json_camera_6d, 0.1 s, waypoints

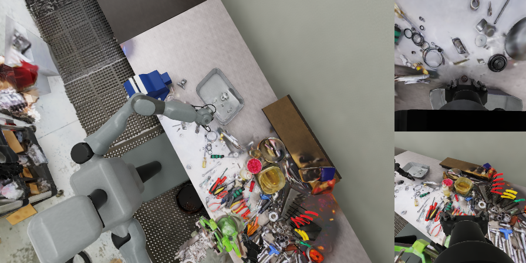R 319 559 1027, 32 -41 86, 84 55 -6, 89. L 85 -115 1327, 15 -7 99, -68 -73 5, 43. Camera 1325, 0 -7 -100
{"right": {"position": [0.319, 0.559, 1.027], "rotation": [0.445, -0.734, -0.514, 0.836, 0.546, -0.055], "gripper": 0.089}, "left": {"position": [0.085, -0.115, 1.327], "rotation": [-0.719, 0.678, 0.157, -0.679, -0.732, 0.054], "gripper": 0.043}}

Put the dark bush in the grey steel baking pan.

{"right": {"position": [0.319, 0.559, 1.027], "rotation": [0.445, -0.734, -0.514, 0.836, 0.546, -0.055], "gripper": 0.089}, "left": {"position": [0.086, -0.116, 1.332], "rotation": [-0.722, 0.673, 0.161, -0.675, -0.736, 0.050], "gripper": 0.040}}
